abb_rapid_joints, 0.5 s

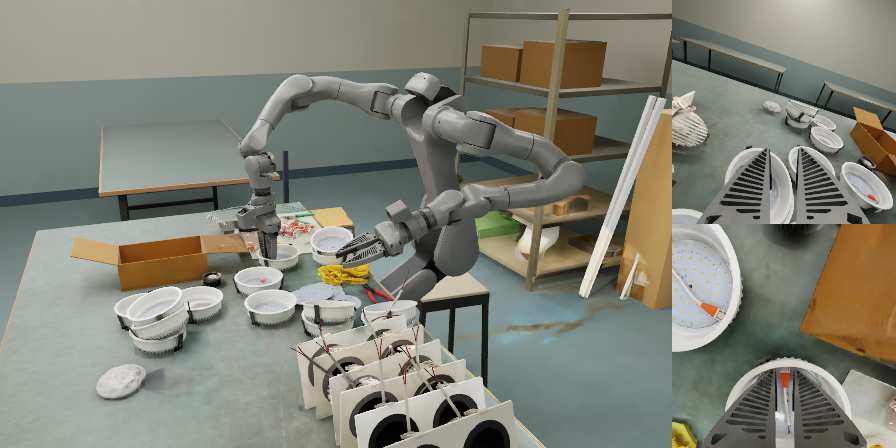R joints 36 -28 -135 -82 151 -53 -32, 466 -175 25, -6 -2 -100, 33 -94 0, 22. L joints 145 16 -17 -161 -42 12 14, 369 269 196, 94 -2 -33, 9 -95 30, 35. Camera 894 1617 823, -33 -88 -34, -94 35 0
T_ROB_R: MoveAbsJ [35.6,-27.9,-135.3,-82.5,151.4,-53.5,-31.7], vmax, fine, tool0;
T_ROB_R: g_MoveTo 21.8;
T_ROB_L: MoveAbsJ [144.8,15.8,-16.5,-161.3,-42.0,12.2,14.4], vmax, fine, tool0;
T_ROB_L: g_MoveTo 34.9;

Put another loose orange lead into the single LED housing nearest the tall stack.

T_ROB_R: MoveAbsJ [42.2,-30.8,-135.3,-86.1,153.5,-57.7,-33.3], vmax, fine, tool0;
T_ROB_R: g_MoveTo 22.9;
T_ROB_L: g_MoveTo 35.8;
